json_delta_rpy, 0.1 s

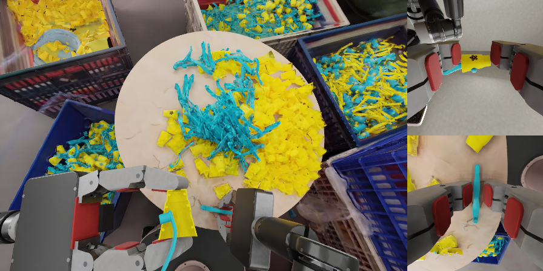R 323 -106 16, 2 10 -100, -96 27 1, 25. L 369 17 404, 3 -92 39, 100 4 0, 51. Camera 393 9 668, 27 -10 -96, -7 -99 9

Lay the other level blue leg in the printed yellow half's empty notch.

{"right": {"position": {"x": 0.0, "y": 0.1, "z": -0.4}}}
